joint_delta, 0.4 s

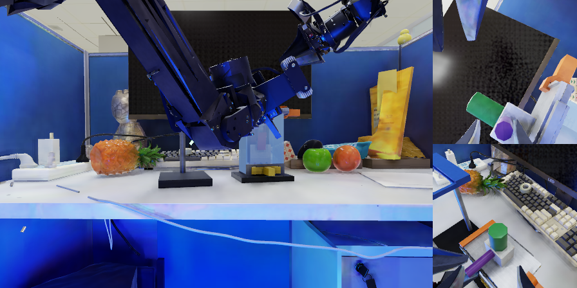R joints 0 114 112 -35 -48 -31, 535 -177 274, 53 74 -42, 81 -58 0, 40. L joints -45 147 100 69 -17 74, 521 -124 199, 84 -41 35, 10 -51 -85, 25. Camera -38 -13 99, 100 0 -2, 0 -100 -1

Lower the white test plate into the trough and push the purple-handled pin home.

L501497496486510498501
